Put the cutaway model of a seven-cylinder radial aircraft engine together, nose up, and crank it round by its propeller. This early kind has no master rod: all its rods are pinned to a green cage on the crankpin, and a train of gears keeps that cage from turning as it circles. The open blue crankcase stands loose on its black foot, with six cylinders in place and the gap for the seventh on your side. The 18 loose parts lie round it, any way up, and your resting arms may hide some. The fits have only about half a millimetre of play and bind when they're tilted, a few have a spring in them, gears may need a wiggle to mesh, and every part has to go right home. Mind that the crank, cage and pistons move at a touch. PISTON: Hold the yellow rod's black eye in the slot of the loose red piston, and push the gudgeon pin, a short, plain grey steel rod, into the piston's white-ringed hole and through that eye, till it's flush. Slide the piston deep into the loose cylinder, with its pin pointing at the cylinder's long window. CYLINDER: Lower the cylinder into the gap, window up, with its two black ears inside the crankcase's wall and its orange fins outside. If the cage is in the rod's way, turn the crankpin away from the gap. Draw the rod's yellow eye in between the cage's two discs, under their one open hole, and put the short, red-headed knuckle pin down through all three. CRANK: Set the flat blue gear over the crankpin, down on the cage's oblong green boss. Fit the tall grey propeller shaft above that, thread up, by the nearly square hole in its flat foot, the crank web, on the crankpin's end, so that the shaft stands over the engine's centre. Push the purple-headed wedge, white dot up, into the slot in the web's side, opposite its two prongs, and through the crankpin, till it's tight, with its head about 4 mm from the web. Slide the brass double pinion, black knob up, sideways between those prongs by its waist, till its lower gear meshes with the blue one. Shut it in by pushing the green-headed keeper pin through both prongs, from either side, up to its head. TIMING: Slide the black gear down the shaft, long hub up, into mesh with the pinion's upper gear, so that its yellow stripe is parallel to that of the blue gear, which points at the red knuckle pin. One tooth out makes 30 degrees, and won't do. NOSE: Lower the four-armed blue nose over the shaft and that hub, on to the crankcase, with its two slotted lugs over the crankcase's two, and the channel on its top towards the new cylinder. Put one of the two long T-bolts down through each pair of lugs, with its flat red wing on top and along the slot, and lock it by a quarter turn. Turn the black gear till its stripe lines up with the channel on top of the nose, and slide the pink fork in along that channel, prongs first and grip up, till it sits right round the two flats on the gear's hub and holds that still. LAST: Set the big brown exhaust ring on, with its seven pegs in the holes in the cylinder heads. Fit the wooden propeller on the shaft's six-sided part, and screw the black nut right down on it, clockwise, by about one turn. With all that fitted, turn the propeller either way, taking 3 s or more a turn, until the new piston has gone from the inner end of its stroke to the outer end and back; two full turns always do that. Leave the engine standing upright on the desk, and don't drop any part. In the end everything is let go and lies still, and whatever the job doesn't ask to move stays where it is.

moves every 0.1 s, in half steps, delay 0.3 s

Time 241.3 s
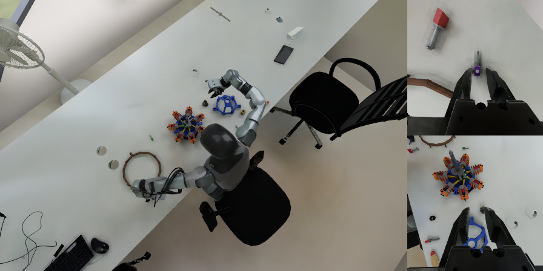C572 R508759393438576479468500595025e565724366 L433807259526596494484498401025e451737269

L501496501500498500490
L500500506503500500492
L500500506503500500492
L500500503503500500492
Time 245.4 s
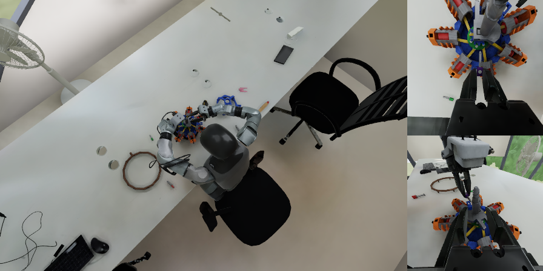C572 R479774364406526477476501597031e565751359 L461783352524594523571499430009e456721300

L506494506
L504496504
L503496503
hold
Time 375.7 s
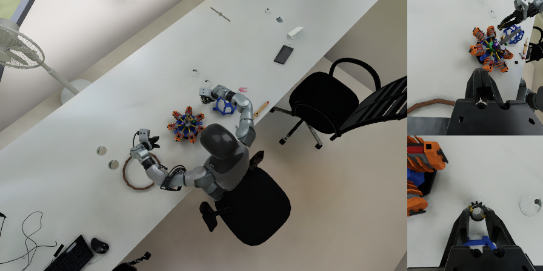C572 R501792404451587509513497599025e551735368 L437771336542564564590460481000e450736277

R487426473497484500490
R487428473497484500490
R490428476497486500490
R488430475499482499490
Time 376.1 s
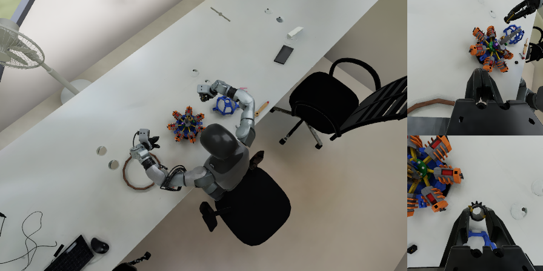C572 R497778400450586503503498600025e552728369 L437771336542564564590460481000e450736277

R487430473499480499490
R476428455500466497490
R466424440500452497490
R456446425500438497490e462486499
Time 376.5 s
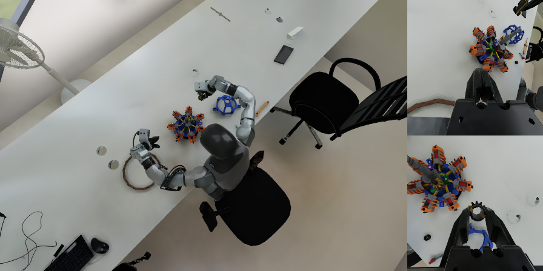C572 R494765395449586496492500600025e551722369 L437771336542564564590460481000e450736277

R448470415500428497490e453498500
R447494414501426499490
R444504416501426501490
R452516423501432501490
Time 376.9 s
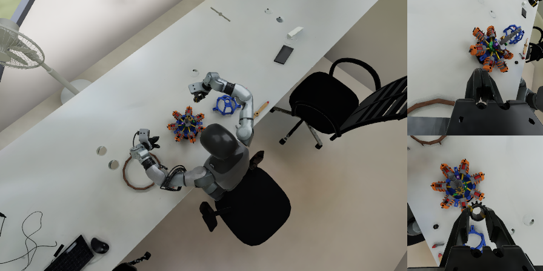C572 R487755382455586478458501591025e545718369 L437771336542564564590460481000e450736277

R455514432501440501490
R462510444503448503490
R462508447501452501490
R478504471501470501490
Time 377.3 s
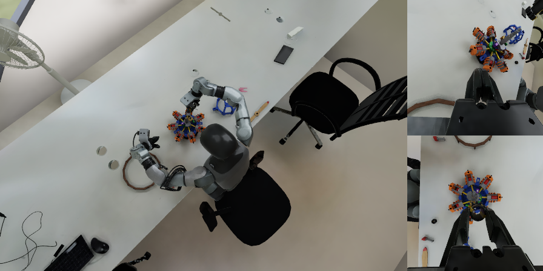C572 R478757367468586461424501565025e535720367 L437771336542564564590460481000e450736277

R490498490501488501490
R499496504
R499496501
R499496501
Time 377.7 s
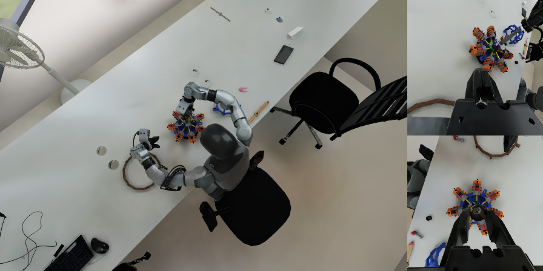C572 R473759361476586455412501548025e528722365 L437771336542564564590460481000e450736277

R499494501
R499496501
R497496500
hold
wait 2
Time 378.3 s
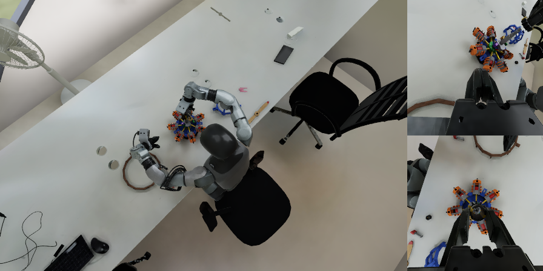C572 R473758361476586456412500548025e528722365 L437771336542564564590460481000e450736277

hold
R500504500
R501506501
R501508501
R501512501
R503514503
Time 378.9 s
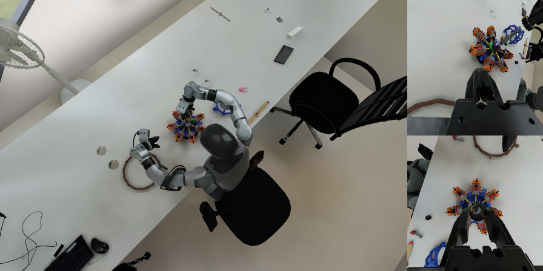C572 R473758361475586456412500548025e528722365 L437771336542564564590460481000e450736277

R503512503e503490500
R501508501e503490500
R503508500
R501506499
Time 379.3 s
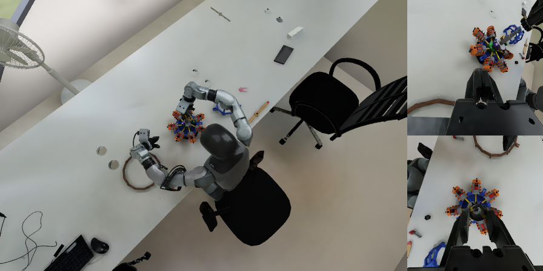C572 R473759362475587457412499548025e528722365 L437771336542564564590460481000e450736277

R500504497
R500504497
R501504499
hold
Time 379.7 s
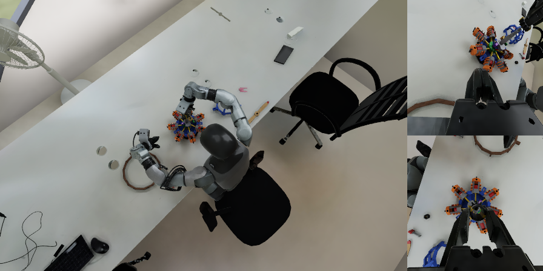C572 R473760362476587457412499548025e528721365 L437771336542564564590460481000e450736277

hold
hold
hold
R500506500
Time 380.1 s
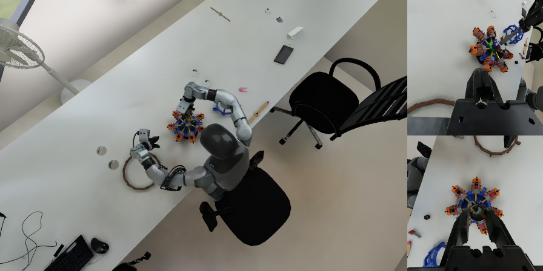C572 R473760362476587456412500548025e528721365 L437771336542564564590460481000e450736277

R500512500
R500516500
R500514500
R499512499
R499512499
R500512497e499492499
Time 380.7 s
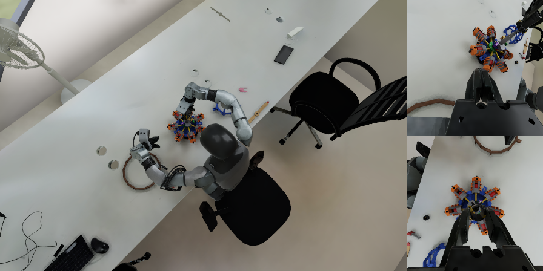C572 R473762362475586456413500549025e529722365 L437771336542564564590460481000e450736277

R500512500e499488499
R501510499
R500508500
hold
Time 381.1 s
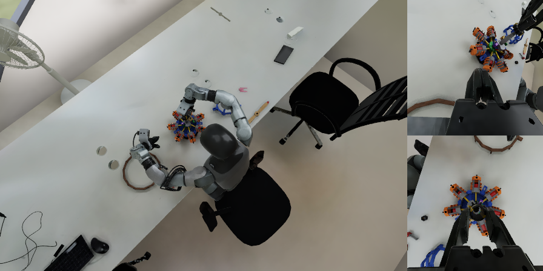C572 R473764362476587456413500549025e529722365 L437771336542564564590460481000e450736277

R497504500
R499506499
R499508499
R500508500
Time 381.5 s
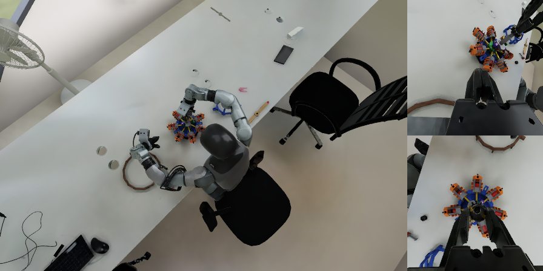C572 R473766362476587456412500548025e529721365 L437771336542564564590460481000e450736277

R500508500
R500510500
R499510499
R499506499e496492499
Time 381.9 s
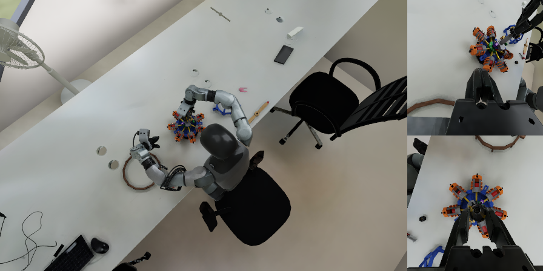C572 R473767362476586456413500549025e529722365 L437771336542564564590460481000e450736277

Re497490497
hold
hold
R499496504
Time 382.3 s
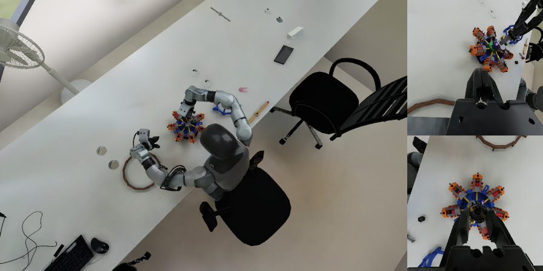C572 R473768361476587456412501548025e528722365 L437771336542564564590460481000e450736277

R499496504
R499496501
hold
hold
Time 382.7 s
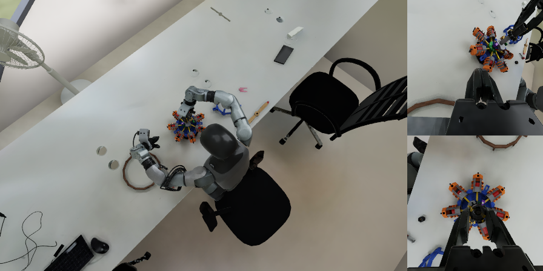C572 R473769362476587456412500548025e528722365 L437771336542564564590460481000e450736277

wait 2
R500504500
R500506500
R499508499
R500512497
R500514497
R500514497
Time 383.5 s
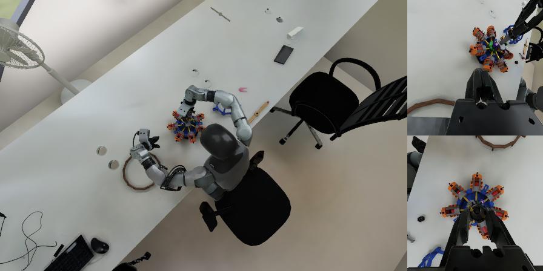C572 R473768362475587457413500549025e528721365 L437771336542564564590460481000e450736277

R500514497
R501516499
R501518499
R501522499
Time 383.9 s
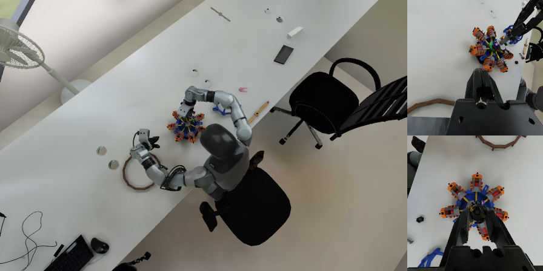C572 R473769362475587456412500548025e528722365 L437771336542564564590460481000e450736277

R500500500
hold
hold
hold
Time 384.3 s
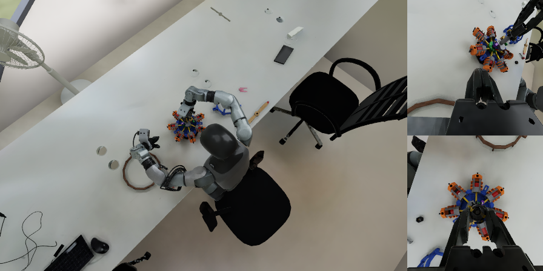C572 R473769361475586456412499548025e528722365 L437771336542564564590460481000e450736277

hold
hold
hold
R500504500
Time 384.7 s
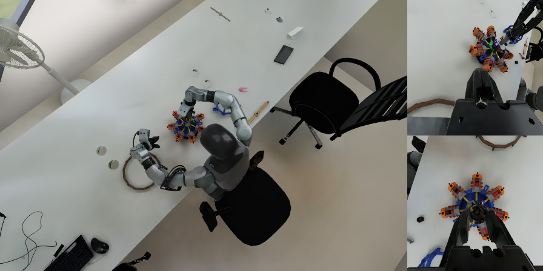C572 R473769361476587456412500548025e528722365 L437771336542564564590460481000e450736277

R500508500
R500510500
R500510500
R500512500
R500516497
R500518497
R500518497
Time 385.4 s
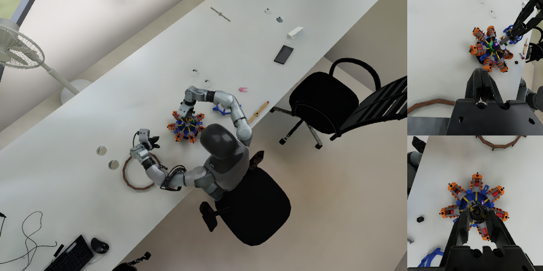C572 R473769362476586456412500548025e528722365 L437771336542564564590460481000e450736277

R500500500
hold
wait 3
R501502501
R504502501
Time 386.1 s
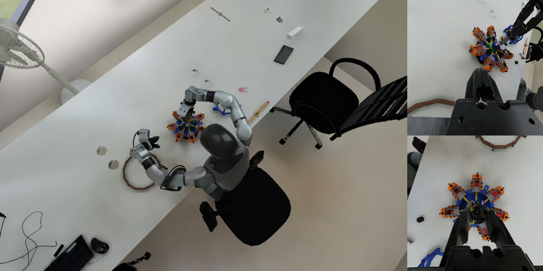C572 R473769362476586456412500548025e528722365 L437771336542564564590460481000e450736277

R504504501503498500490
R504504501
R503506503
R501504501
R500506500
R500508500
R501508501
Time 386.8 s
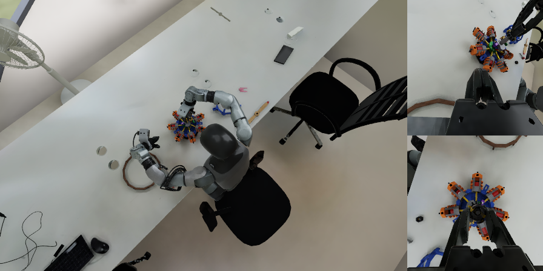C572 R473770362476587457412500548025e528722365 L437771336542564564590460481000e450736277

R501508501
R501510501
R501510501
R501510501
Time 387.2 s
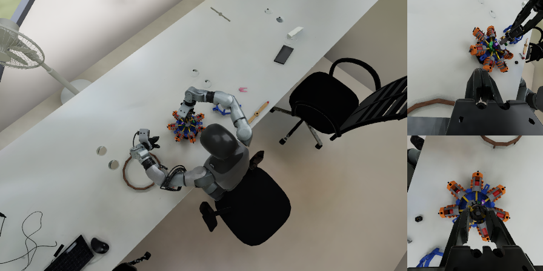C572 R473771362476587457412500548025e528723365 L437771336542564564590460481000e450736277

R501506501
R501506501e497494497
R501508501e496494499
R501508501
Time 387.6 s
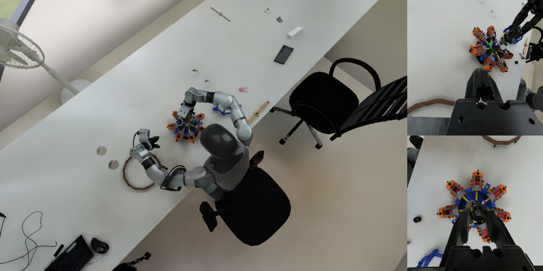C572 R473772362476587457412500548025e527723365 L437771336542564564590460481000e450736277

R501506501
R501504501
R501506501
R501508501
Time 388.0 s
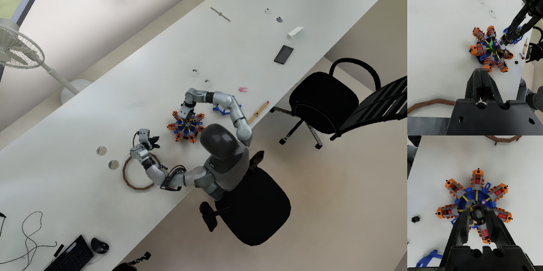C572 R473774362477587457412499547025e527723365 L437771336542564564590460481000e450736277

R501506501
R501506501
R501508501
R501510501
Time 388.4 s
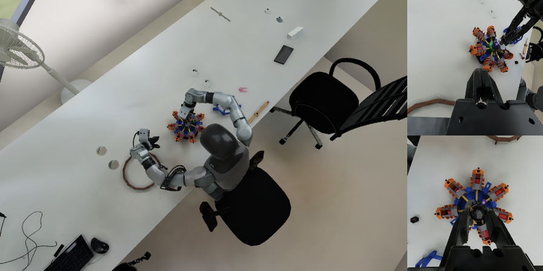C572 R473775362476587457412499547025e527724365 L437771336542564564590460481000e450736277

R501506501
R501506501
R501508501
R501510501
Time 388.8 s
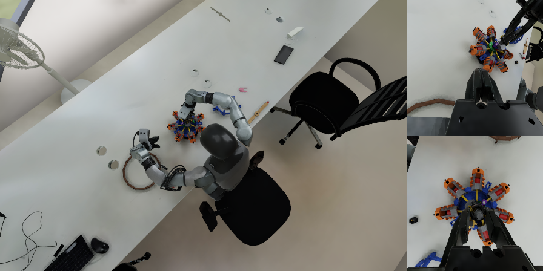C572 R473776362476587457412500547025e527724365 L437771336542564564590460481000e450736277

R501508501
R501508501
R501508501
R501510501
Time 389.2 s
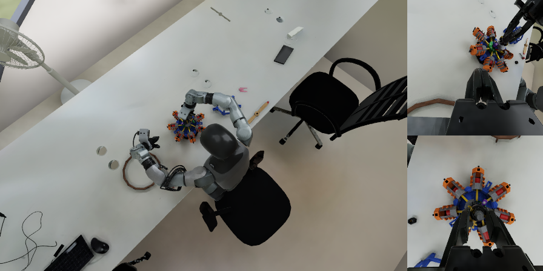C572 R473777362476587457412500548025e527725365 L437771336542564564590460481000e450736277

R501506501
R501506501
R501508501
R500510503
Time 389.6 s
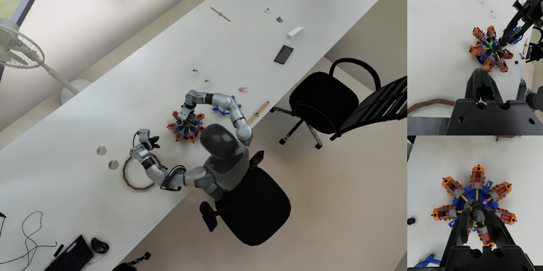C572 R473778362476587457412500548025e526726364 L437771336542564564590460481000e450736277

R501508501
R501508501
R501508501
R501512501
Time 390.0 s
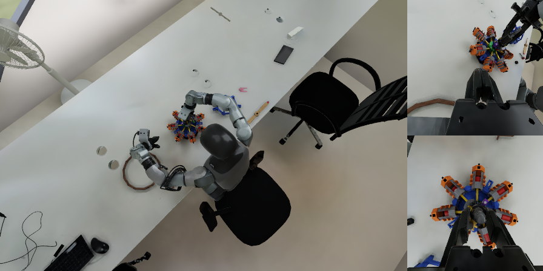C572 R473780362477587457412500547025e526726364 L437771336542564564590460481000e450736277

R501512501
R501510501
R500510500
R500510500
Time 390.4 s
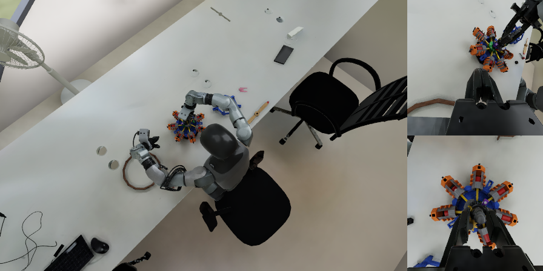C572 R473780362477587456412500547025e526726364 L437771336542564564590460481000e450736277

R500510500
R500510500
R500510500
R500510500
R500510500
R500510500500512500490
R499508501500520500490
R499508501500528500490
R500508503500530500490
R500506503500530500490
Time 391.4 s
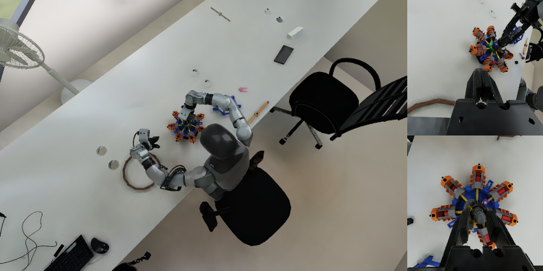C572 R473780362475587457413499550025e527726365 L437771336542564564590460481000e450736277

R500506503500530500490
R499506501500520500490
R500506503500512500490
R500506503
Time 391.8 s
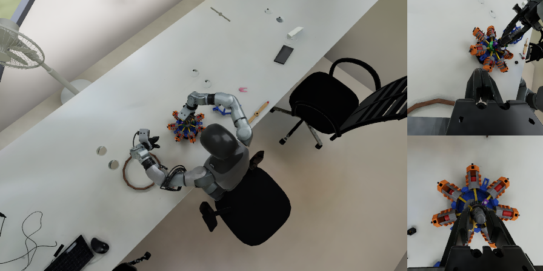C572 R473780362468587462422499563025e530724366 L437771336542564564590460481000e450736277

R501506501
R501506501
R501506501
R500506503
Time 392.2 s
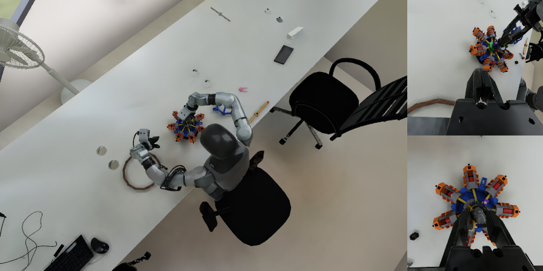C572 R473780362467587463425500566025e530724366 L437771336542564564590460481000e450736277

R500506503
R503502503500502500514
R504498501500502500506
R504498501500502500509
R507498498
